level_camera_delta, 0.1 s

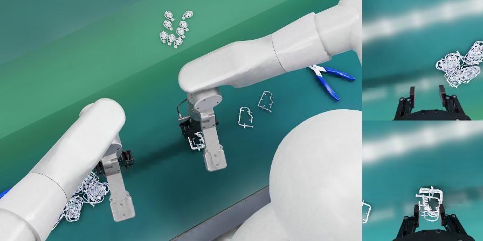R 42 1185 435, 1 100 -4, -95 0 -31, 32. L -148 1120 325, 0 100 0, -95 0 -31, 42. Camera 1221, 0 93 37, 100 0 0

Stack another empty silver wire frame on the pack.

R495503499501498499497 L500500500500500500501
